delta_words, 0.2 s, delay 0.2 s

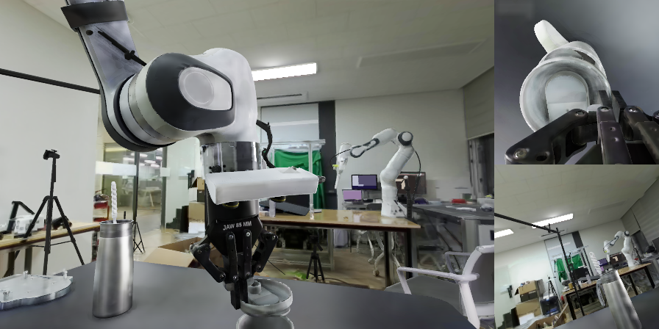R -11 160 359, 7 100 4, -91 7 -40, 8. Camera 333, 0 -8 100, 100 0 0

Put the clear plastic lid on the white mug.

R left 1 down 18 away 1 tipright 1 close 8
